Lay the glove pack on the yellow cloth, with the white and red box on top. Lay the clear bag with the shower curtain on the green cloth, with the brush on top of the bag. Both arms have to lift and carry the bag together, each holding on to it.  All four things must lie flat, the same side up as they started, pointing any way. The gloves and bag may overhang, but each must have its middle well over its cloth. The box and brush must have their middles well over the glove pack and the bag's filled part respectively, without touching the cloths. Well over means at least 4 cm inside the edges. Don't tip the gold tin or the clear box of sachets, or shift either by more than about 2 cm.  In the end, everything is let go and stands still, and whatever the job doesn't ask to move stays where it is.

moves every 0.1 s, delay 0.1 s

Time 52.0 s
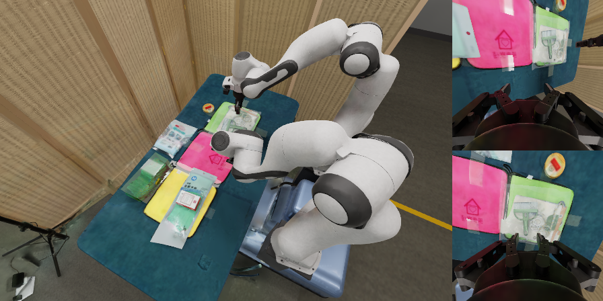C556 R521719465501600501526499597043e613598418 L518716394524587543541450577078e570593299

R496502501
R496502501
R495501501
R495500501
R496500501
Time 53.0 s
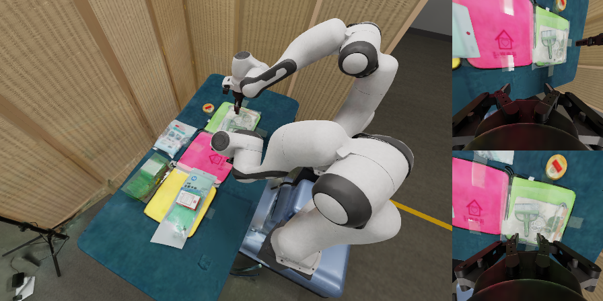C556 R520720465500600499525501597043e613599419 L518716394524587543541450577078e570593299

hold
hold
hold
hold
hold
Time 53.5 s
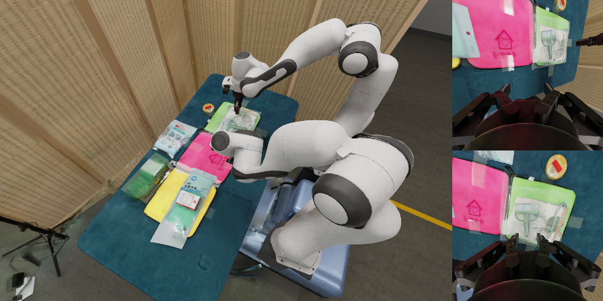C556 R520720465500600499525501597043e613599419 L518716394524587543541450577078e570593299

hold
hold
hold
hold
hold
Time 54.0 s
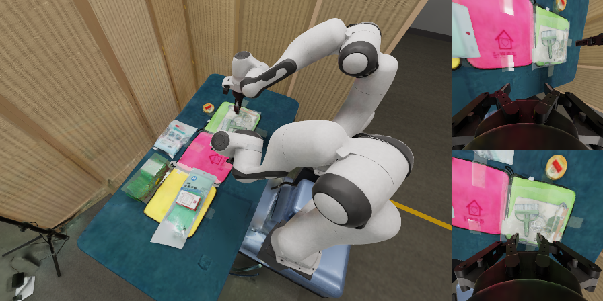C556 R520720465500600499525501597043e613599419 L518716394524587543541450577078e570593299

done
